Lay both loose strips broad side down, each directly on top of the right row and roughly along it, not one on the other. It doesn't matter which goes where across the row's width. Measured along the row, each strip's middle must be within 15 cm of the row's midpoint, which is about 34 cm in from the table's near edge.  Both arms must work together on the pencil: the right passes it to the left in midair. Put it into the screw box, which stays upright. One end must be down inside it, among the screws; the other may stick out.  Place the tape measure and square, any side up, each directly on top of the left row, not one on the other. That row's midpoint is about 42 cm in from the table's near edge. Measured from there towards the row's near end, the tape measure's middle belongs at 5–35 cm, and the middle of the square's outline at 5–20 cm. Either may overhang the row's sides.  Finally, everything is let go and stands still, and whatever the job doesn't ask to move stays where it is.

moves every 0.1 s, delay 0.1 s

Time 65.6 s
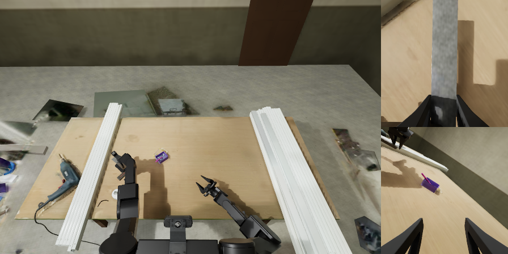C548 R510783396426495567559447561049e593760307 L382793423469591526561498579028e408757337

L460496488500511502490
L460495488501510502490
L459494489501509502490
L459494488501509502490
L459495488500510502490
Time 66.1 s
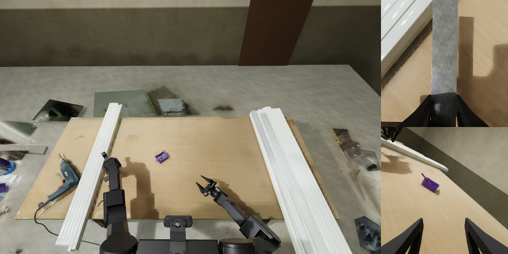C548 R510783396426495567559447561049e593760307 L363792419476591534578498562028e392756327

L457497487500510502490
L457499487499509501490
L457502484498509501490
L458502485498509501490
L458500485499508501490
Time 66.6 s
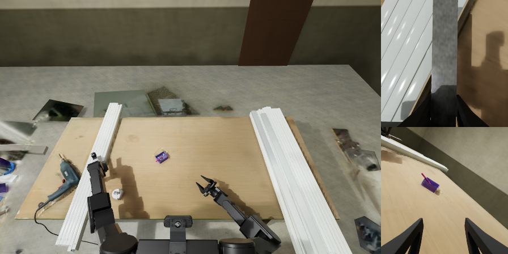C548 R510783396426495567559447561049e593760307 L346790414483590540591499542028e380750321

L461505486499507500490
L464506489499507500490
L478509494499503500490
L489513497
L499515499
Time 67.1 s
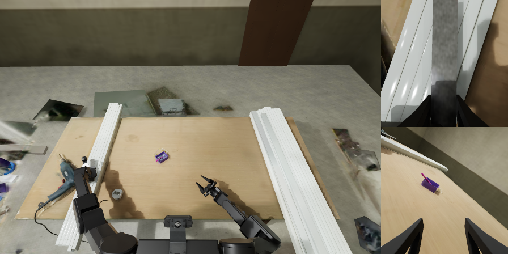C548 R510783396426495567559447561049e593760307 L333795410486590541594499534028e372743319

L499511500
L501504503499500500514
L502499504500500500513
L501497504500501501512
L502499503
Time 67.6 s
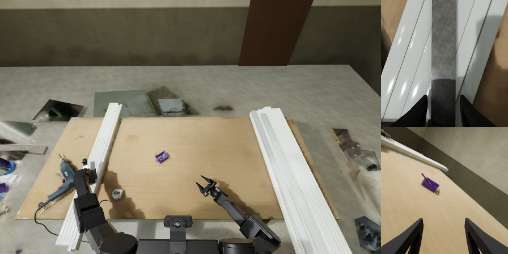C548 R510783396426495567558447561049e593760307 L333799409487591540594499534039e372743320

L501499502
L501498502
L502499502
L501490502
L501480501
L502471502
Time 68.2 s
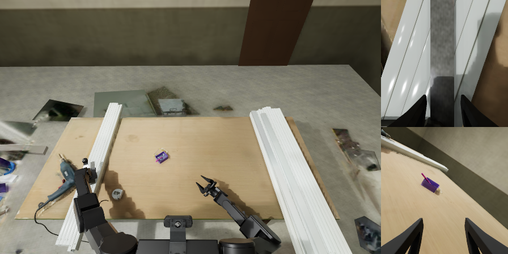C548 R510783396426495567559447561049e593760307 L334796410486591538594500533039e372743320

L502469500
L505469499
L507474494
L508477493
L509479494
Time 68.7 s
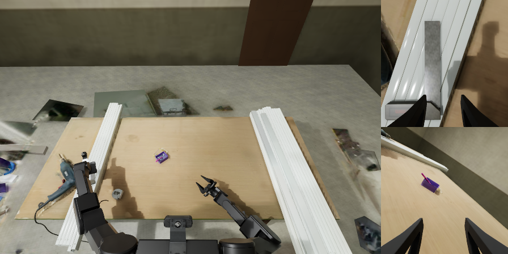C548 R510783396426495567559447561049e593760307 L338782411487591539594499533039e372744318

L505488496
L501498496
L498504494
L498504494
L498504494
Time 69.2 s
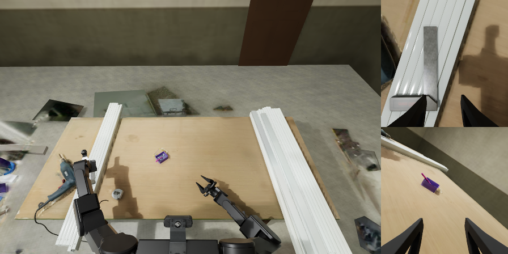C548 R510783396426495567559447561049e593760307 L340776411486590541594500533039e372745317

L498504494
L498504496
L499501498
hold
hold
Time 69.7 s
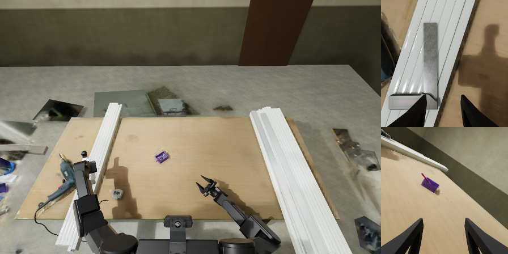C548 R510783396426495567559447561049e593760307 L340778409486590540594500533039e372746315

L510503493502504500507
L521506487503508500507
L527510481502511501512
L530506483504512501509
L532504484505512501513
L535506483505512501509e498510470
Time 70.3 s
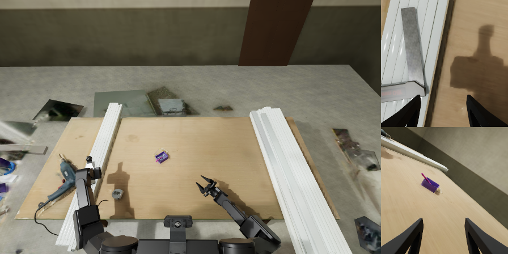C548 R510783396426495567559447561049e593760307 L350781402493588546598498518055e372753304

L534506484505512501513e497506470
L532507481502513503509
L530504482503512502512
L530504483505512502509
L531506482505512501513
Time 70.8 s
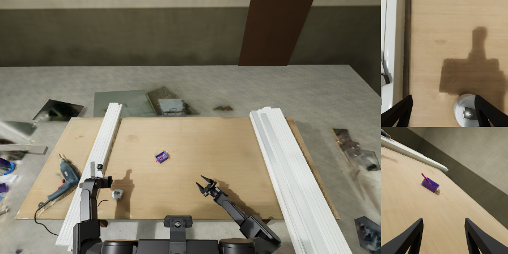C548 R510783396426495567559447561049e593760307 L367785392504584554600499495076e372758289

L531507482504512500509e499501477
L522505490502507500505e498499486
L515510491500505501507
L514511494502506501506
L513517491500505501500
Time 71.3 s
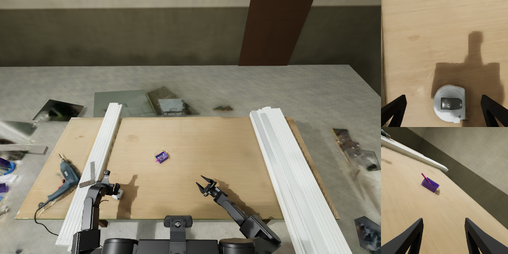C548 R510783396426495567559447561049e593760307 L377788386511581558598499482089e373759281

L510514493499503501500
L508511498
L506512499
L505515499
L503516498
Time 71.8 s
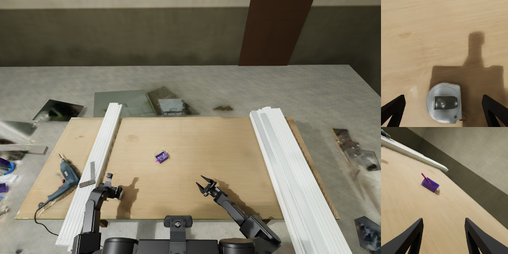C548 R510783396426495567559447561049e593760307 L379791385512581558598501480089e373759279

L502516498
L502516497
L502516498
L503514497
L502511498
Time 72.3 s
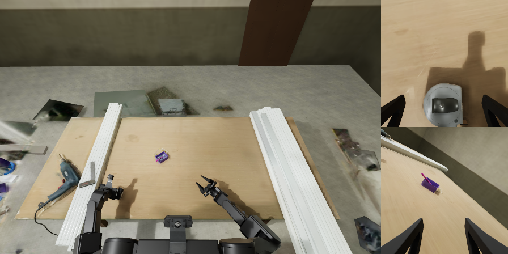C548 R510783396426495567559447561049e593760307 L379795385512581558598500480089e374760279

L502508498
L502508498
L503507499
L503507498
L502505499
L500503499
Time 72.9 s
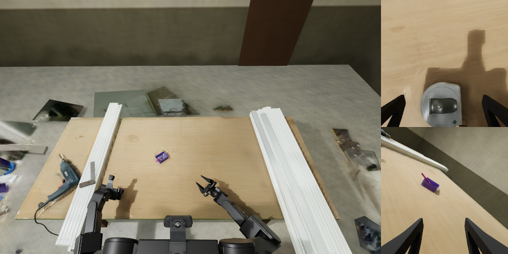C548 R510783396426495567559447561049e593760307 L380797385512581557598500479089e374760279

L500502500
hold
hold
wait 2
L498506497500501500500
L496512494
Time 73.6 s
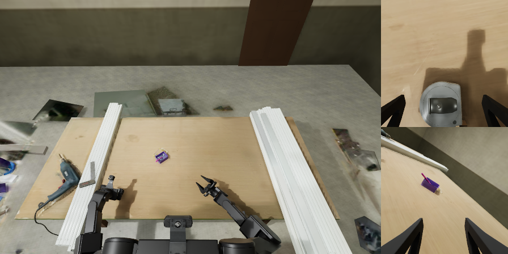C548 R510783396426495567559447561049e593760307 L380798385513581558598500478089e374761279

L495517493
L497515496
L499511499
L500507500
L500506500
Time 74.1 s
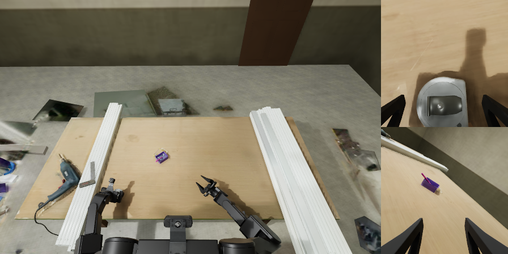C548 R510783396426495567559447561049e593760307 L379804383512582557598500479089e375761278

L500506500
L500507500
L500507500
L500506501
L500503501
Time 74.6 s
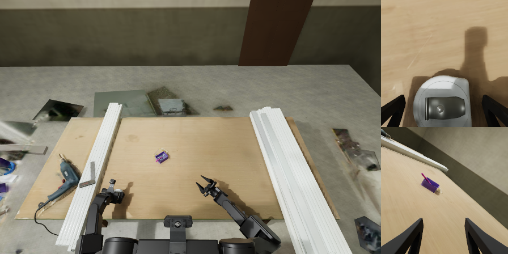C548 R510783396426495567559447561049e593760307 L379807383512582557598500479089e375761278

hold
L500498502
L500498502
L500498502501501500460
L500498501501501500460
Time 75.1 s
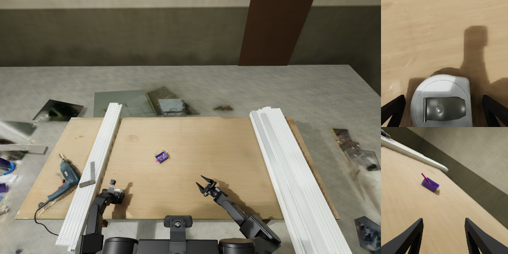C548 R510783396426495567559447561049e593760307 L379808383513581557598500478075e375761278

L499499500500500500460
L499499500500500500460
L499499501500500500460
L499499500500500500460
hold
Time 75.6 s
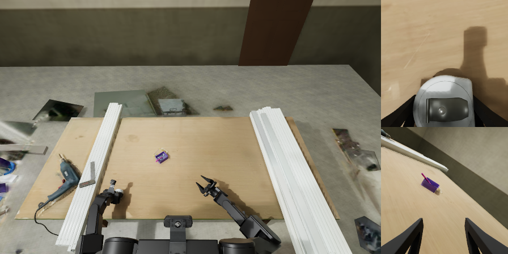C548 R510783396426495567559447561049e593760307 L379808383513581557598500478059e375761278

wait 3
L500488500
L500477500
L499464503
L497455505504501501490
L489457504504499502490
L482463502503498502490
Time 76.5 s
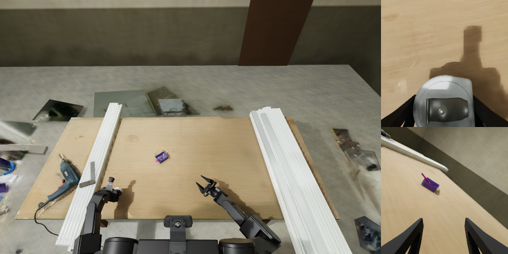C548 R510783396426495567559447561049e593760307 L379798382514583554598498478059e373760278

L473474500503496501490
L466484499503495502490
L463493497501494501490
L461499493499493500490
L460498493500493500490
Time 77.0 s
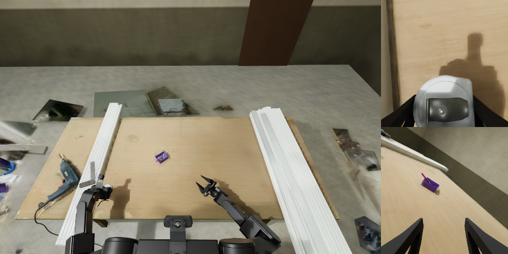C548 R510783396426495567559447561049e593760307 L365790382509582557599499487059e369755276

L460497494500493501490
L460497494500493501490
L461496495501493500490
L460495495500493500490
L460495496500493501490
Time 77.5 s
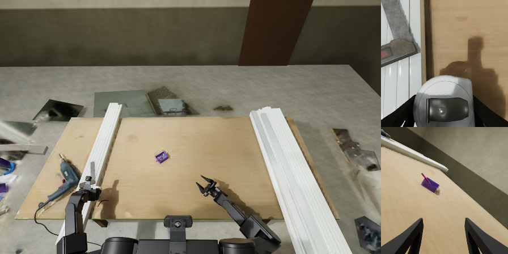C548 R510783396426495567559447561049e593760307 L349791379503582557600499496059e365751276

L459494496501493501490
L460492498501493501490
L464495500502493501490
L469499501502495501490
L481506500501497500490
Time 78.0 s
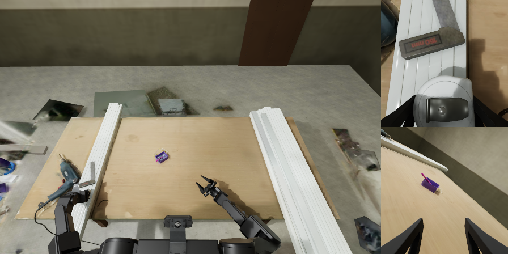C548 R510783396426495567559447561049e593760307 L332793376497582557600499507059e362746277

L490508502
L497508503
L500506504
L500501504501500500523
L501498505501500500523
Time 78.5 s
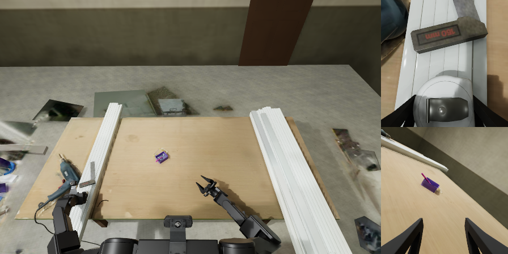C548 R510783396426495567559447561049e593760307 L328798375495582556600500509060e362746278

L501496506502500500521
L502498504501500500505
L502499503
L502499503
L502499503
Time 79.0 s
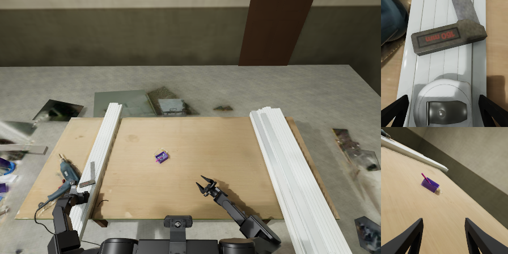C548 R510783396426495567559447561049e593760307 L328797376495582557600499509081e362746279

L501490502
L501480501
L502469502
L502465501
L505464499
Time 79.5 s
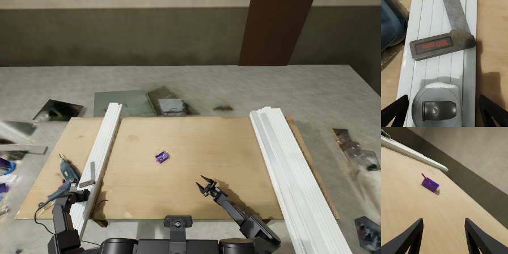C548 R510783396426495567559447561049e593760307 L330790377497582557600498509081e362746278

L509468495
L512473495
L512474496
L507483497
L503493498
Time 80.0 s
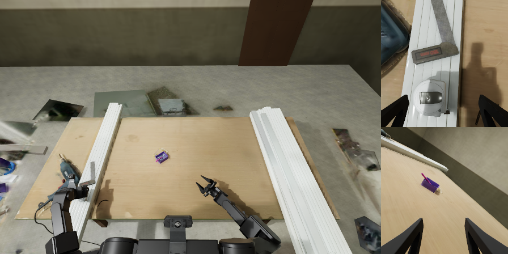C548 R510783396426495567559447561049e593760307 L335777377496581558600499508081e361745275

L499499496
L499500496
L499500496
L499500496
L499499497
L498498499
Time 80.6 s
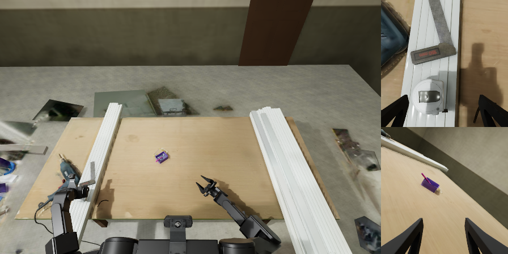C548 R510783396426495567559447561049e593760307 L336777376496581558600499508081e361745274

L499498500
hold
hold
hold
hold
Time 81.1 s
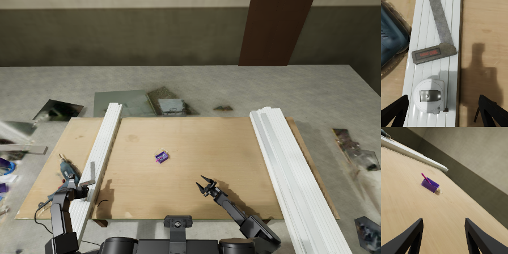C548 R510783396426495567559447561049e593760307 L335777376496581558600499508081e361745274

hold
hold
hold
hold
hold
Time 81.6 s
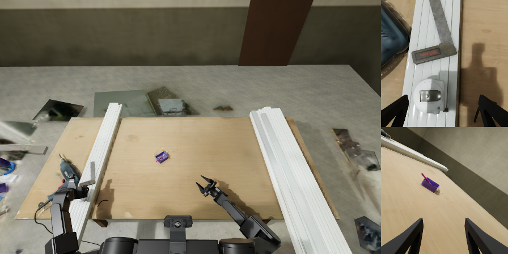C548 R510783396426495567559447561049e593760307 L335777376496581558600499508081e361745274

hold
hold
hold
hold
hold
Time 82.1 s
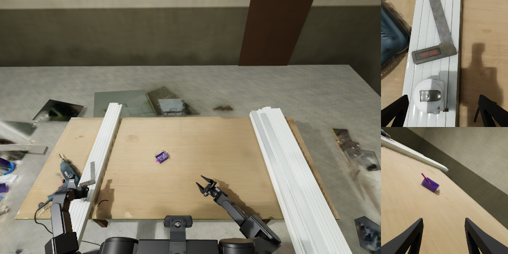C548 R510783396426495567559447561049e593760307 L335777376496581558600499508081e361745274

done
